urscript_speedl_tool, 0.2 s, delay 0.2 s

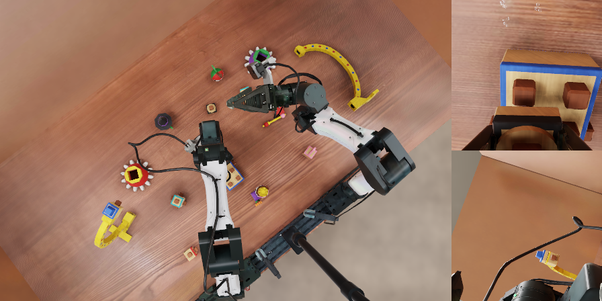R 24 945 208, -96 -19 -19, -23 95 20, 84. L -36 1204 71, 0 100 -2, 75 2 66, 30. Camera 1273, 0 100 9, 100 0 0

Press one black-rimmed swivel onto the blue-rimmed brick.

speedl(in_tool([0.000, 0.000, 0.000, 0.00, 0.00, 0.00]), a=5) # right
rq_move(22) # right
speedl(in_tool([0.001, -0.002, 0.004, 0.00, 0.00, 0.00]), a=5) # left
rq_move(255) # left
